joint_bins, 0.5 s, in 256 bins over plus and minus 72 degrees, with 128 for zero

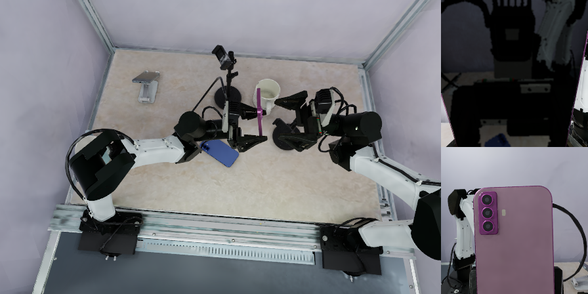R joints 28 88 48 66 -64 25, 258 -97 346, -6 98 20, 100 6 -2, 91. L joints -50 111 61 69 36 -13, 261 -58 298, 4 -96 27, -100 -4 2, 71. Camera -39 38 883, 36 2 -93, 7 -100 1

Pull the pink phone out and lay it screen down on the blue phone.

133 130 132 123 132 124 254 128 128 128 128 128 128 85
